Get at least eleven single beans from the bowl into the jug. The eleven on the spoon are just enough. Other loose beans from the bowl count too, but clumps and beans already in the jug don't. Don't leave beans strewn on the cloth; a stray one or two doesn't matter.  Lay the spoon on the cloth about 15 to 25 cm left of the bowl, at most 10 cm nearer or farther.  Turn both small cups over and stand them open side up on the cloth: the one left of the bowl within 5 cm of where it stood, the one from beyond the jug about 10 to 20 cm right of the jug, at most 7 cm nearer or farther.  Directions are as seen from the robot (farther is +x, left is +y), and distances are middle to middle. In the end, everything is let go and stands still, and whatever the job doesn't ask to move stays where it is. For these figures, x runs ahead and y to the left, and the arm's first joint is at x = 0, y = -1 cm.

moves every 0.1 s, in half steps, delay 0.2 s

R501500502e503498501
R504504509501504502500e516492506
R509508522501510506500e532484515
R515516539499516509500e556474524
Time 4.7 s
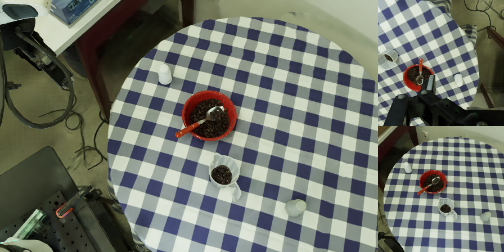C569 R439613315505600506425500566088e371551209

R522526558499522513500e580466540
R531536574497528514500e603458558
R540548589494536516500e620456582
R546566602489542515500e630460606
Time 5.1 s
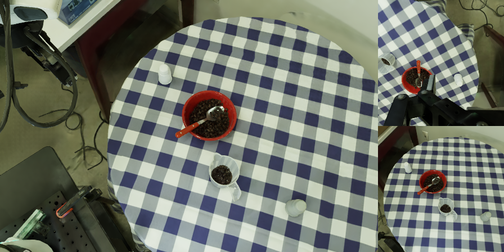C569 R440616320501600507432495573088e378548212

R550586611484546513500e634468630
R553608619478552509500e630478653
R554630623476556504500e622494674
R554648623472558497500e606512692
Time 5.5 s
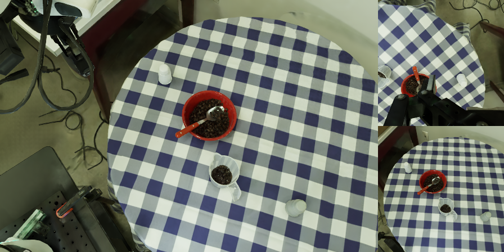C569 R445627332495600503449494586088e393544225

R557666619469560489500e583530706
R557678613469560478500e560550713
R558684606470560469500e537570715
R559686599471556458500e508588714
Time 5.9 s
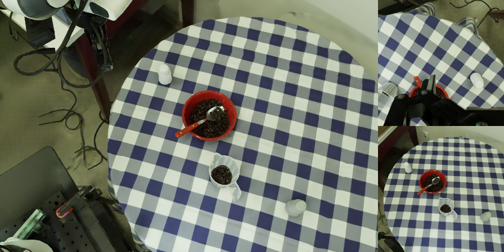C569 R451651347496600492476507597088e405546248

R562680589474552448500e481602706
R564668584479546441500e460616691
R565652581485540435500e441626673
R566632578490532430500e428632652
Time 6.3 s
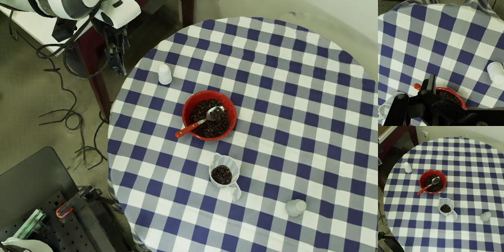C569 R456679357511597478505521598088e406557275

R562612578496526430500e419636632
R558590580503518429500e414634610
R552570580507512434500e414630589
R544552579510506437500e417620570
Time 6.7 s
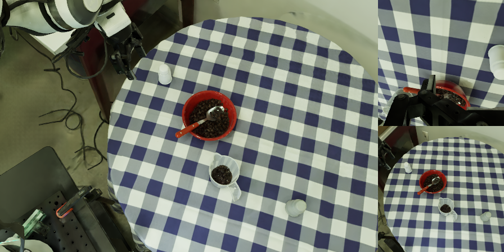C569 R462698366536589471527520594088e396573294

R538536575511502445500e425610554
R531522567512498451500e437594540
R526512556510498461500e451576527
R522504543508498473500e468554518
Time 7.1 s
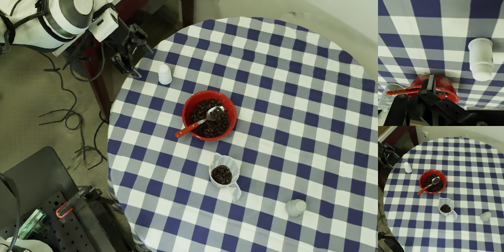C569 R466706374557578474533507594088e386587303

R520496531506498482500e483536512
R520492522503498488500
R518490516503500492500
R514490513501500493500
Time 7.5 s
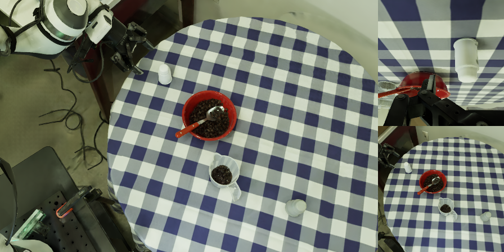C569 R467708378565573477532502595088e381593305

R511492511
R508496508
R504498505
hold
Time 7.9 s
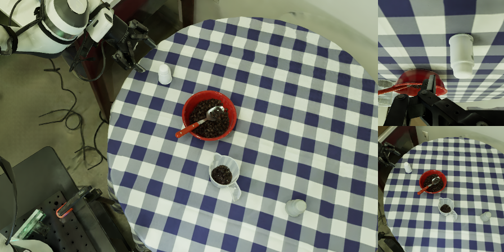C569 R468707380566572478532500595088e381594305

hold
hold
R498498496
R498498496
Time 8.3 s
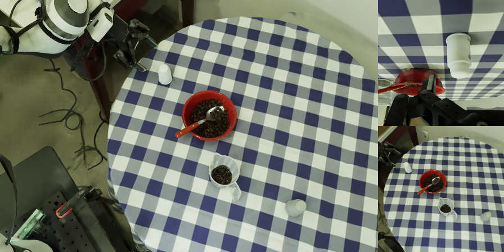C569 R468707380567571478531500595088e381595306

R498498496
R498498496
hold
hold
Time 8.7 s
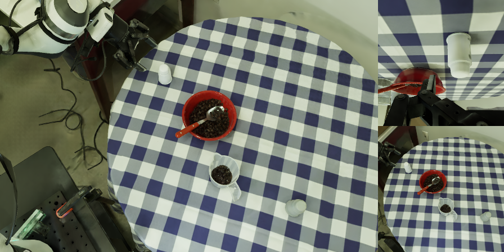C569 R468707380567571477532500595088e381595306

R510518493501500502486
R523536488501500502486
R534554483501500502488
R540564483
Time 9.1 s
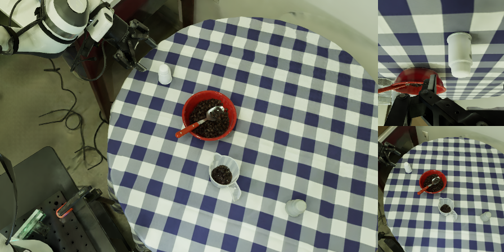C569 R469708380567570477532501595076e381596306

R535560490
R528554495
R520546500504498505500
R515540504505498507500
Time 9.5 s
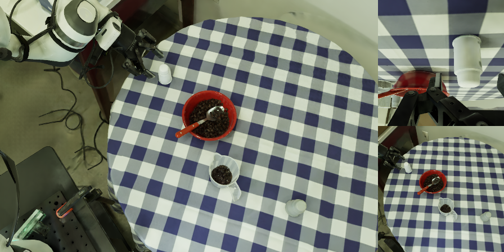C569 R474714376568569475533502594074e382600308

R512536508505498507500
R510534509507500506500
R510532509507500506500
R509534507507500506500
